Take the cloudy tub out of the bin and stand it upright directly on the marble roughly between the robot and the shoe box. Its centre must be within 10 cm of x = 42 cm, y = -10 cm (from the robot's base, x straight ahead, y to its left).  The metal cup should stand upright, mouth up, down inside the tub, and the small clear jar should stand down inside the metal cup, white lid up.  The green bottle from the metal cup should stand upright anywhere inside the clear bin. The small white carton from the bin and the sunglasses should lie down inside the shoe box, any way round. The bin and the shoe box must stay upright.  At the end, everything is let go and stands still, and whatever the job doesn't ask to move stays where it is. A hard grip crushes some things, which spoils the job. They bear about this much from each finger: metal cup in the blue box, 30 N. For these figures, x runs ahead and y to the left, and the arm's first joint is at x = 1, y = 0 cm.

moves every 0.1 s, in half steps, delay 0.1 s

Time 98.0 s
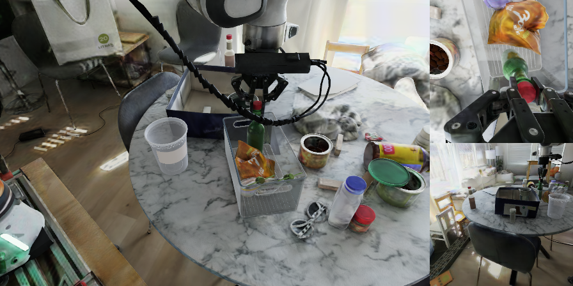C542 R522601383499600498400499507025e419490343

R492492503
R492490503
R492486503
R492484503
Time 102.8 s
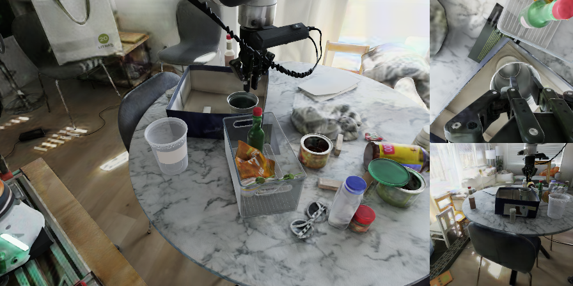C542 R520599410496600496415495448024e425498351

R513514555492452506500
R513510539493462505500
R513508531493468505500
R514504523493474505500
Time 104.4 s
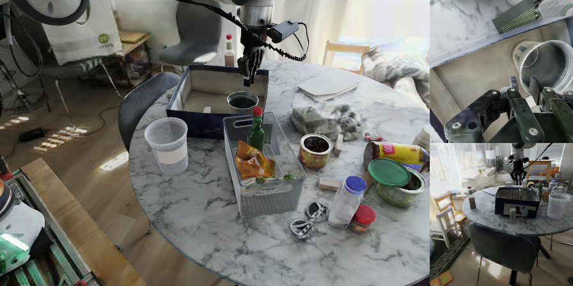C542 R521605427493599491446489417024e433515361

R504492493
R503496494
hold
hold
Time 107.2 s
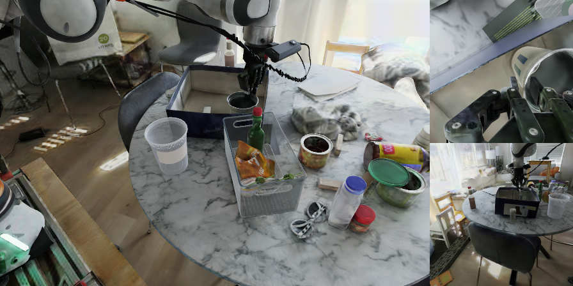C542 R522617424490599489436485424024e436520361

R501506499
R501506499504502498479
R501506499504502498479
R500504497504502498482
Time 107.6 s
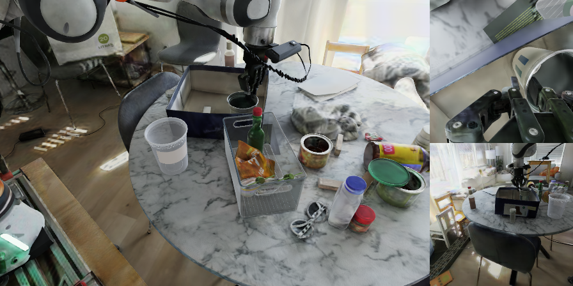C542 R522618424491599490436486424017e436520361

R497500497503500500492
R496496499
R496496499
R496496499
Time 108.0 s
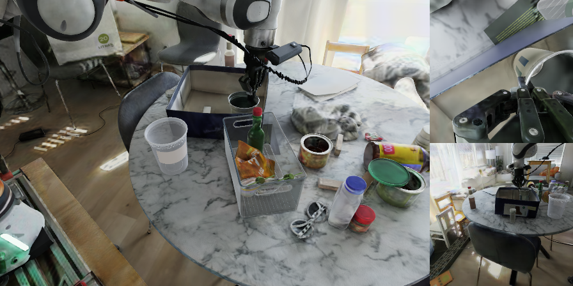C542 R523618424491599491435487425004e436520361

R497496500
R497498500
hold
hold
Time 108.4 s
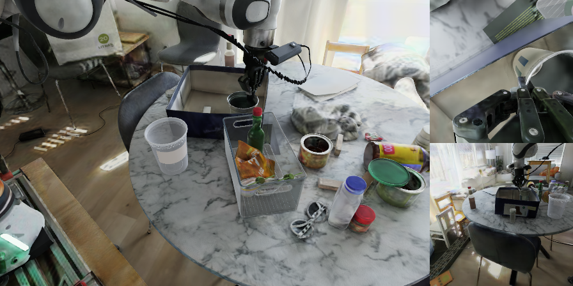C542 R522618424491599491435487425004e436519360

hold
hold
hold
hold
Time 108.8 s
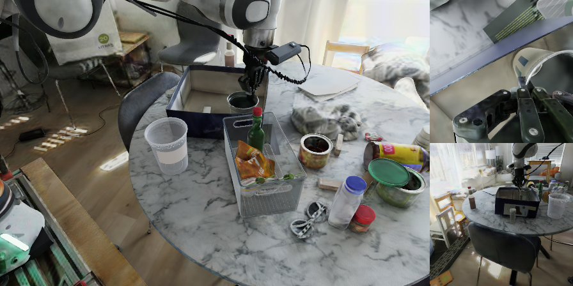C542 R522618424491599491436487424004e435519360

R500480500
R500460500
R500438500
R497422500
R496414499
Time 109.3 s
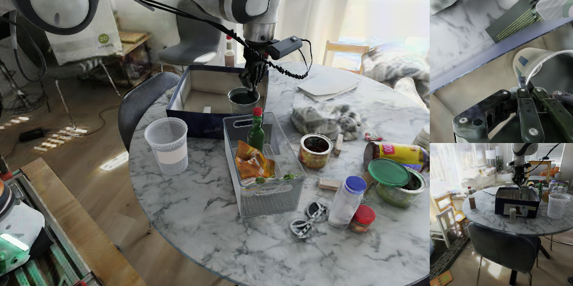C542 R523613424492599492436489424004e435517360

R496412499
R496414502
R496416502
R494418503
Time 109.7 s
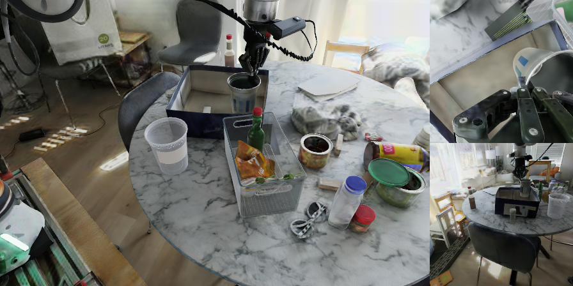C542 R523600423493599491436489424004e432512359

R493420502
R483424495
R474426490
R453440474
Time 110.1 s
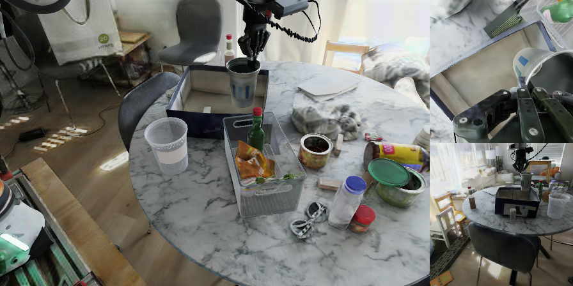C542 R522588423493599491436489424004e430509358

R433452461
R427468455
R418480447
R415490445
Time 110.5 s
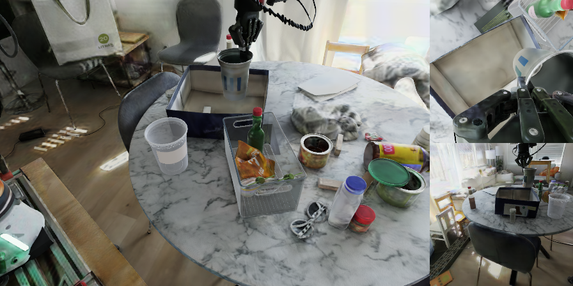C542 R515580419491599491436488424004e425500354

R414496443
R408498441
R405496441
R407496442
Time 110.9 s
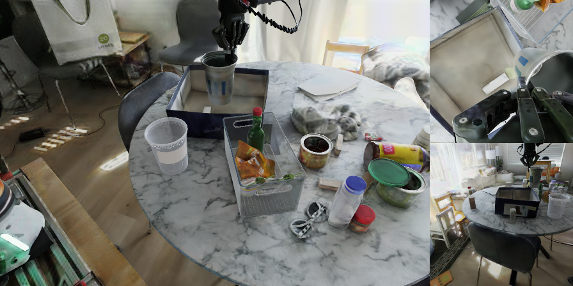C542 R504579412490599491436487425004e416490348

R407494442
R408494441
R412494445500500497496
R412494445
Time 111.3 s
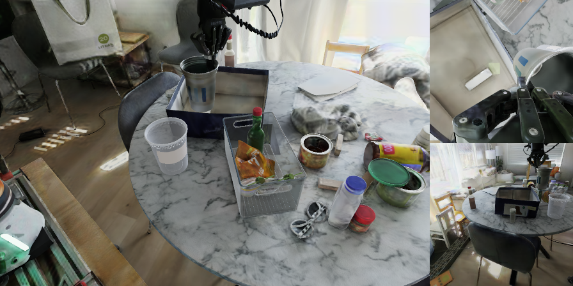C542 R491579404490599491436486425004e404481342

R411494446
R415494448
R423492451
R431492457
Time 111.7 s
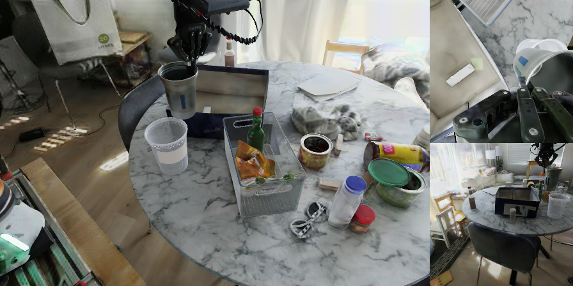C542 R479578396489599490435486425003e392476337

R443492465
R453494471
R465494476
R478496486
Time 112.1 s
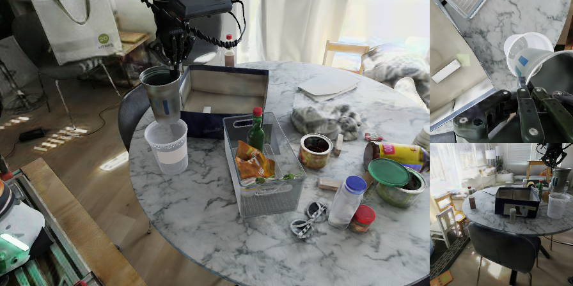C542 R470577391490599490435486425003e383473333

R485500489
R490504493
R490506493
R491506495
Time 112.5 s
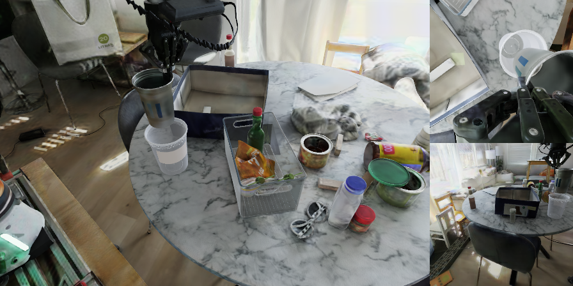C542 R467578388490599491435486425003e379473331

R491506495
R493504496
hold
hold
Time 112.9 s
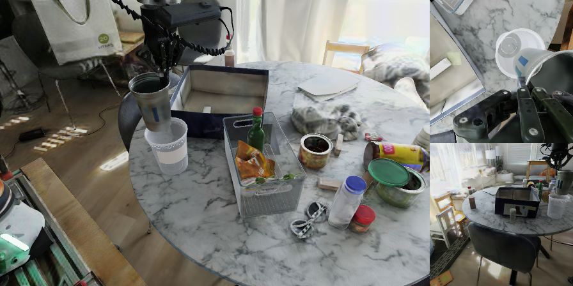C542 R465580387490599491435486425003e378473331

R504494504
R506494505
R504494504
R504496504
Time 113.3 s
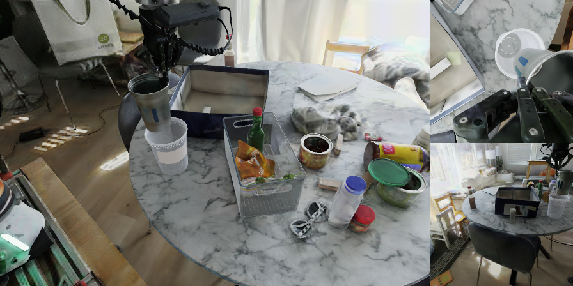C542 R464579387491599491435487425003e377473330

R503498503
hold
hold
hold
